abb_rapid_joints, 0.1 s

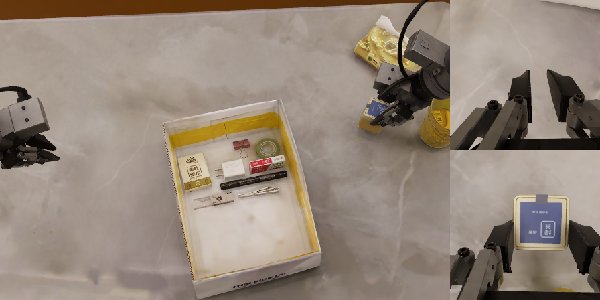R joints 27 57 -109 54 72 -11 -39, 606 -267 70, 15 30 -94, 89 -45 0, 46. L joints -54 -27 112 -88 -53 12 47, 489 331 214, 15 -39 -91, -94 -33 -1, 20. Camera 106 65 1064, 40 -2 -92, -5 -100 0
T_ROB_R: MoveAbsJ [26.6,56.6,-109.3,54.3,72.3,-10.6,-39.3], vmax, fine, tool0;
T_ROB_R: g_MoveTo 46.2;
T_ROB_L: MoveAbsJ [-54.0,-27.2,112.3,-87.8,-53.2,12.5,47.1], vmax, fine, tool0;
T_ROB_L: g_MoveTo 20.1;

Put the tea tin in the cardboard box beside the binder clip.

T_ROB_R: MoveAbsJ [28.6,55.7,-109.3,56.4,72.0,-12.1,-39.4], vmax, fine, tool0;
T_ROB_R: g_MoveTo 32.4;
T_ROB_L: g_MoveTo 19.2;
